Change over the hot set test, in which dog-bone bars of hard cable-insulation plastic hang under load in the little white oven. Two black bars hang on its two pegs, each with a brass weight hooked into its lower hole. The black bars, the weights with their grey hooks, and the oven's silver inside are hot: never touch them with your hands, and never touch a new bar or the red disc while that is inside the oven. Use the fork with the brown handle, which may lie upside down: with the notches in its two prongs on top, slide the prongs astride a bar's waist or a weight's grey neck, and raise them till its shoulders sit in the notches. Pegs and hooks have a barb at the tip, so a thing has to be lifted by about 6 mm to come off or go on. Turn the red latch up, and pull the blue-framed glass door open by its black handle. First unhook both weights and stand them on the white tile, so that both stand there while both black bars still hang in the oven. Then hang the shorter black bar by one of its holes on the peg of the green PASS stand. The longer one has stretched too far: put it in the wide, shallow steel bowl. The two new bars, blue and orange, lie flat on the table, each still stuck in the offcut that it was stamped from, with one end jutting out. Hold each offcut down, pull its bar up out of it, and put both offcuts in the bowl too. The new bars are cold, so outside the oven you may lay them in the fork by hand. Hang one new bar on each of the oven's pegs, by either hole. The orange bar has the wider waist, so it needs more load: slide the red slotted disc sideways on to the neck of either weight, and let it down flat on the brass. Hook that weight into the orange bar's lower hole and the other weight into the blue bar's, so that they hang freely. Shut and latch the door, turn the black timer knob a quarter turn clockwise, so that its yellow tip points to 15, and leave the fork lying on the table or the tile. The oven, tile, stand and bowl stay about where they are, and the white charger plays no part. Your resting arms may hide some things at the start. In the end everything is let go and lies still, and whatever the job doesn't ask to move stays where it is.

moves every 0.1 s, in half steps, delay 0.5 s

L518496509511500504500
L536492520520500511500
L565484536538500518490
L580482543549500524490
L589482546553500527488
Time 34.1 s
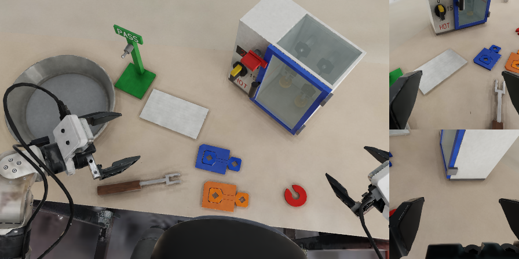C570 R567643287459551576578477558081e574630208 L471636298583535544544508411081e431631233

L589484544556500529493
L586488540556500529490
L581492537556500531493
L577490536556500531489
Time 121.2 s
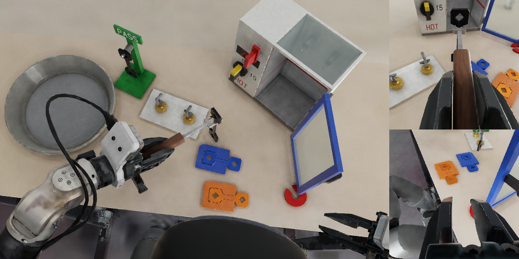C570 R553643260419541541546501589020e581605203 L486638294578538549555496416018e429627234

L384484475501464506490
L383488477501462504490
L383492479501460504490
L381498480499456504490
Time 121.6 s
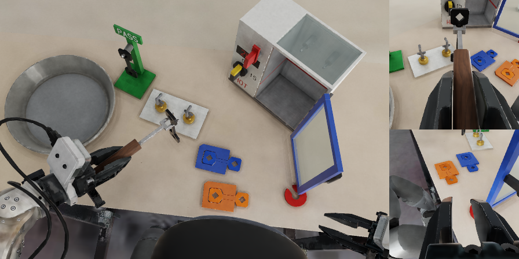C570 R553643260419541541546501589020e581605203 L468633289572536560565498424018e429622217

L379502480497454505490
L386506483496456503490
L392506484496458503490
L411508487494464503490
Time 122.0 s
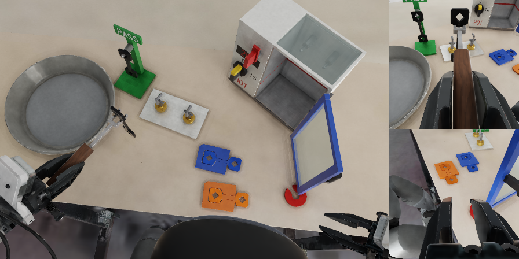C570 R553643260419541541546501589020e581605203 L451630285559534573578499437018e433621208

L425508488495470505490
L446516491495478505490
L458520493496484503490
L475532496496490503490
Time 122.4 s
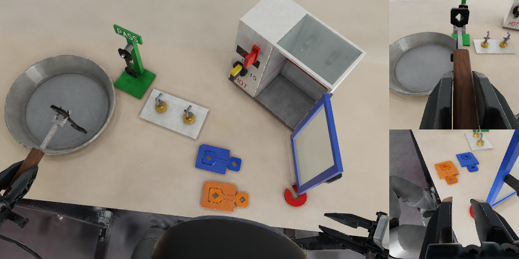C570 R553643260419541541546501589020e581605203 L430630283537533587592499461018e436621204

L487544496494496503490
L493544497494498503490
L495540497495500505490
L495524495495500505490
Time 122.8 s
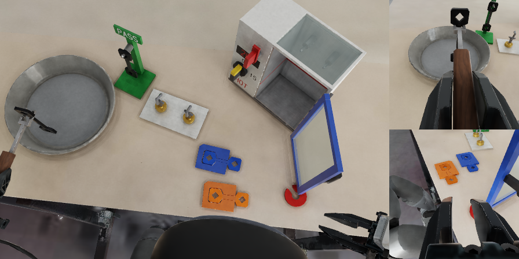C570 R553643260419541541546501589020e581605203 L419631282523533591597499476018e437621204

L495514493494500503490
L495506493494500503490
L495504493
L497502492494500503490
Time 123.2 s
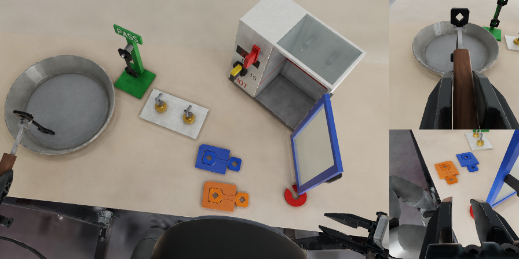C570 R553643260419541541546501589020e581605203 L417637283520533592598499479018e438625205

L497502492
L497502494
hold
hold
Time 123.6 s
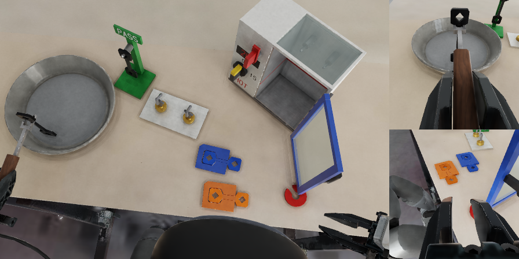C570 R553643260419541541546501589020e581605203 L417640283520533592598499480018e438626205

hold
hold
hold
hold
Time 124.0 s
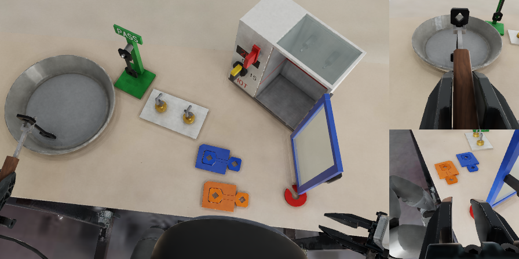C570 R553643260419541541546501589020e581605203 L417640282519535592598499480018e438625205

L502508498
L502518498
L505518507498500502490
L507518515494500503490
L508508525490502502490
L509504531488500502490
L510500535486500502490
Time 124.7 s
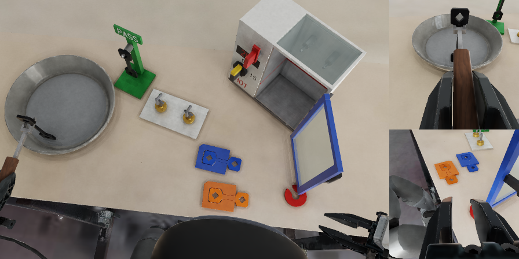C570 R553643260419541541546501589020e581605203 L417640282519536591598499480018e438625205

L514498536486500500490
L514496544482500501490
L514496548478500502490
L515496550476498504490
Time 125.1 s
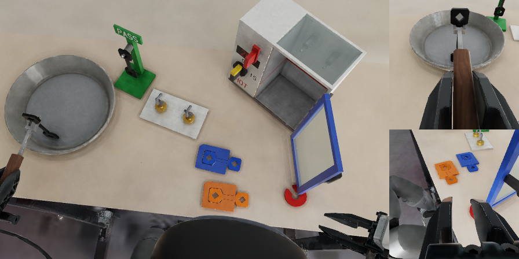C570 R553643260419541541546501589020e581605203 L417642284519539590598501479018e437625207

L512500549474498502490
L512508547472496503490
L508514547468496503490
L507524543466496506490
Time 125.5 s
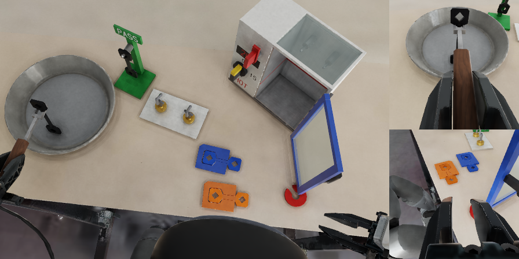C570 R553643260419541541546501589020e581605203 L419641292519548586598501478018e431622213

L505530544465496506490
L504540538463494506490
L502544536461494507490
L495542505466496506490
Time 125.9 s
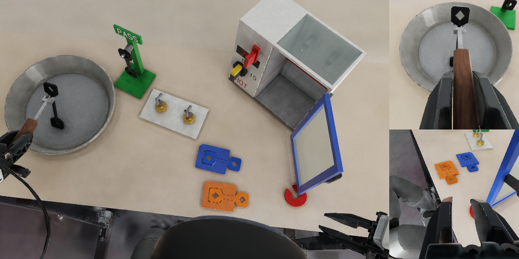C570 R553643260419541541546501589020e581605203 L422640301517561577597502477018e425616225

L486538476474494504490
L485526458484496503490
L488504464
L489490471
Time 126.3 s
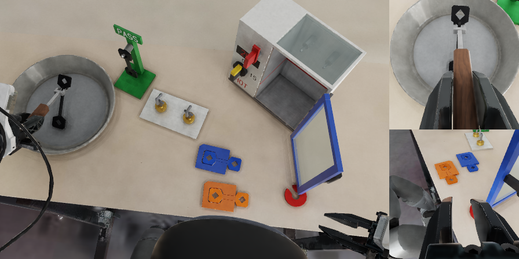C570 R553643260419541541546501589020e581605203 L425643310514575564597502477018e423609239

L485486472
L485486472
L485486472
L487486486
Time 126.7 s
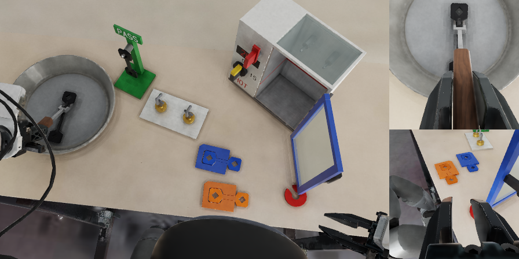C570 R553643260419541541546501589020e581605203 L423650305511585551598500479018e423606242

L490488500
L493490507
L492482501512498500490
L491468495522498496490
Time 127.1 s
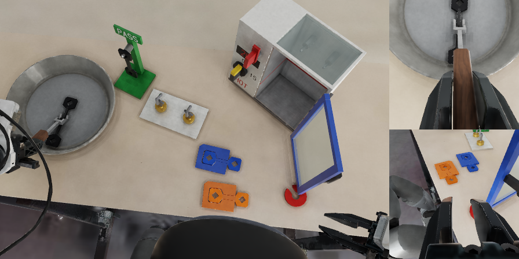C570 R553643260419541541546501589020e581605203 L422650298511585551598500479018e422608236

L489458494530498495490
L489450498534500496490
L492462501524500500490
L493476505515500504490
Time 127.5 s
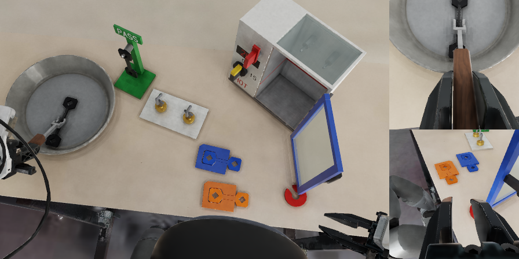C570 R553643260419541541546501589020e581605203 L421649297511585552598500478018e422608233

L493488507507500503490
L493496505
L492496503
L490498504
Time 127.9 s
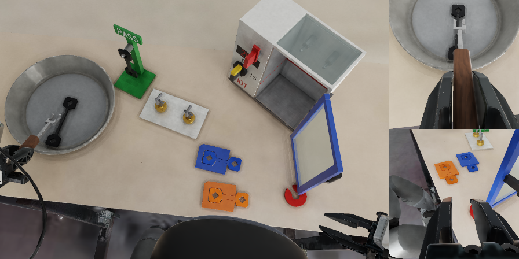C570 R553643260419541541546501589020e581605203 L421644294515576563598499479018e423611226

L492498503
L496498503
hold
hold
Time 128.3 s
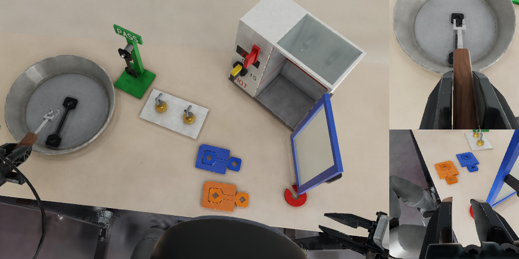C570 R553643260419541541546501589020e581605203 L421642295515574566598500478018e423612225

hold
R488512502498500498500 L513498504502508500490
R474524504493498497500 L526496508502514498490
R444548505484498487505 L553496513503532493490
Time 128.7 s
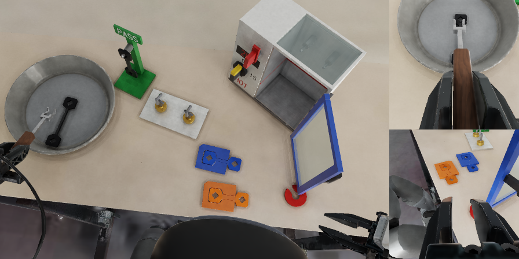C570 R553643260419541541546501589020e581605203 L420642295514574566598501479018e423612225

R422566505476496480505 L576496517505546491490
R411564501474498464507 L590498517507558491490
R413554499472502454505 L593502513509560490490
R426536492473504446506 L592506507509562490490
R440520492476506443500 L590510503509562490490
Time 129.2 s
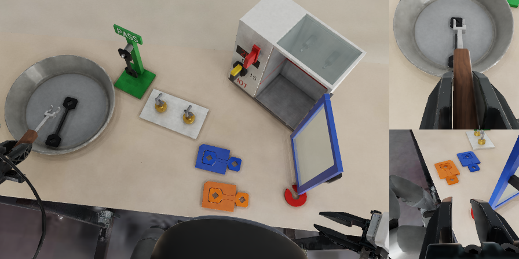C570 R550646262419543540545502589020e581605204 L422641296518573566597500474018e423611225

R459514483472506442506 L589516497507564493490
R469516475466502441505 L588520493507564493490
R484526466459494436506 L587524487505564493490
R496530464456488432500 L586528481505564495490
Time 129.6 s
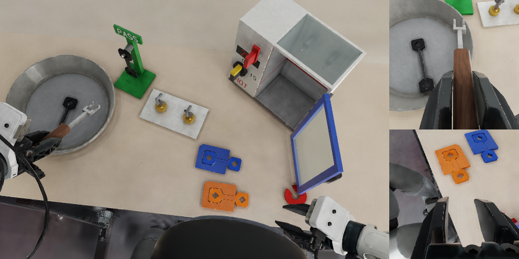C570 R536653265431564534546502589028e583604213 L438641299543568560583497444018e423610229

R507528479459482436506 L585532475503562495490
R513532494462486444500 L586534471502562498490
R511544502462484454500 L590534468500564498490
R509538515471478462500e426480555 L591536464498564500490
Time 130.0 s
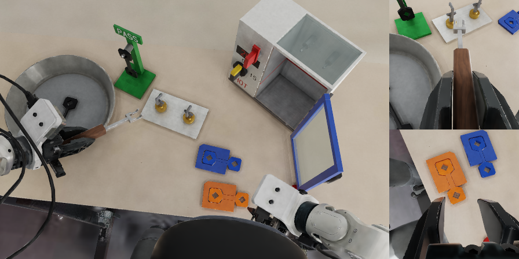C570 R525650270454582533548492588036e582608233 L453642300566562543556498417018e423610235

R509522529485478474500e449496535 L595536462494562501490
R506512535495478483500 L597536461492560503490
R506504525501488492500 L582528468493550505490
R503500520503494495500 L566524472491538506490
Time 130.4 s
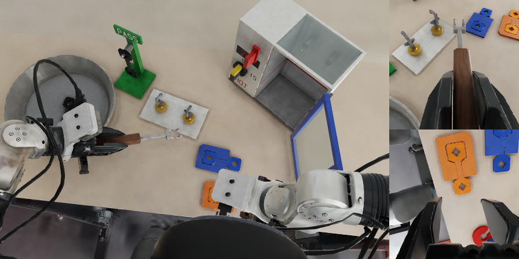C570 R522652269483598512530494595042e569590258 L470645298579558519521503402018e424613244

R502496512 L545516480493526505490
R502496512 L536510486494520503490
R502496510 L519504491496510503490
R500496510 L509500494
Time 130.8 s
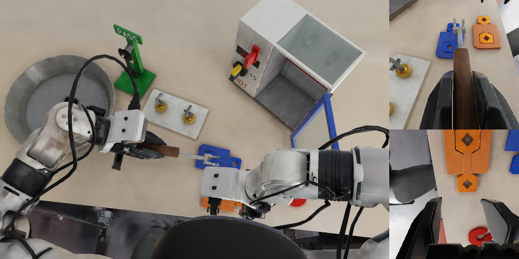C570 R523657271497600497517503599042e560589265 L488648293581557489483505402018e430619256

R499496508 L504498497
R501498506 L504496497
L504496497
L504496499
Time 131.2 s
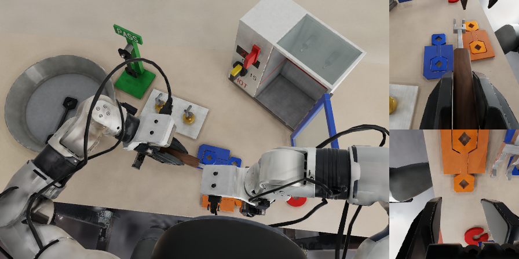C570 R523657271497600497516503599042e559590265 L496651290577558476469502405018e435623262

L504496499
L502496500
hold
hold
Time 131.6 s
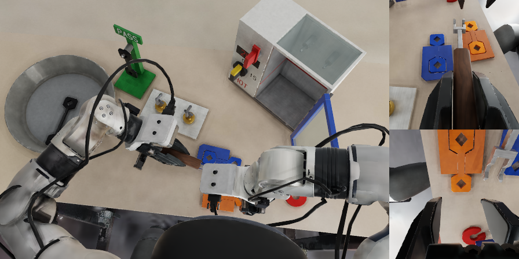C570 R523657272498600498515502599042e559589265 L496651290577559474468501405018e436623263

hold
hold
hold
R498514500 L501520494
